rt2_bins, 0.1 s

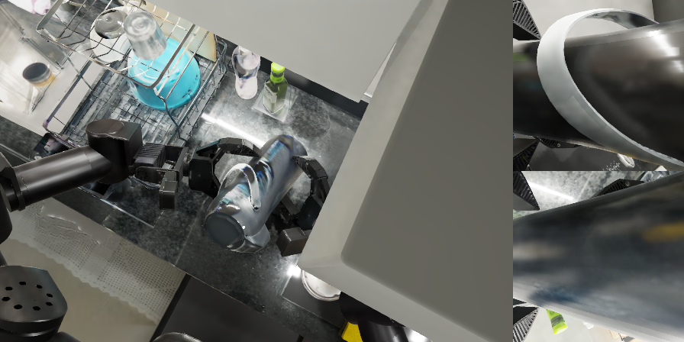R 438 64 177, 46 79 -40, 65 1 76, 103. L 398 90 211, 36 -93 -6, -64 -21 -74, 103. Camera 216 15 1012, 22 12 -97, 47 -88 0

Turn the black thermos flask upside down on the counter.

0 127 128 134 127 113 127 100 125 128 132 127 113 127 97
